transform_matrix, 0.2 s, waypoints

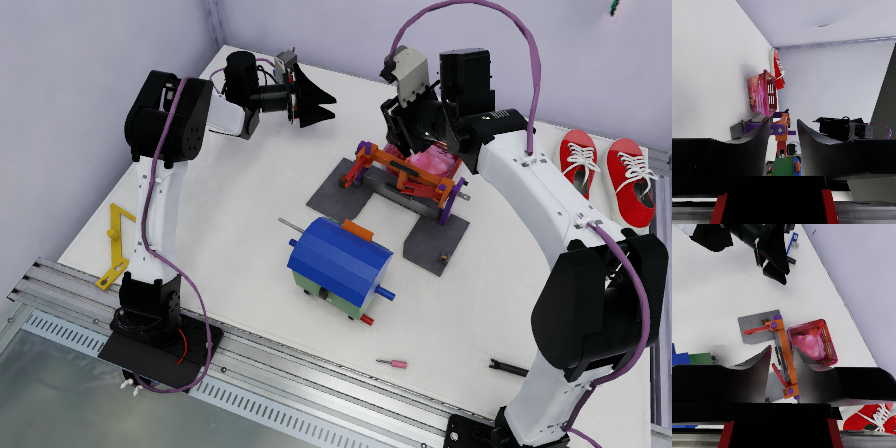R 410 14 216, 47 70 -54, 87 -47 15, 35. L 521 181 120, 50 -87 -4, -5 -8 100, 42. Camera -153 -67 800, 50 17 -85, 33 -94 1
right matrix: 0.143 0.871 0.469 0.410 0.539 -0.466 0.701 0.014 0.830 0.153 -0.537 0.216; gripper: 0.035
left matrix: 0.864 -0.055 0.500 0.521 0.495 -0.079 -0.865 0.181 0.087 0.995 -0.041 0.120; gripper: 0.042

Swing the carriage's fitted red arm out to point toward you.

right matrix: 0.152 0.909 0.389 0.402 0.702 -0.376 0.604 0.007 0.695 0.181 -0.695 0.180; gripper: 0.036
left matrix: 0.768 -0.044 0.639 0.564 0.624 -0.168 -0.763 0.207 0.141 0.985 -0.102 0.116
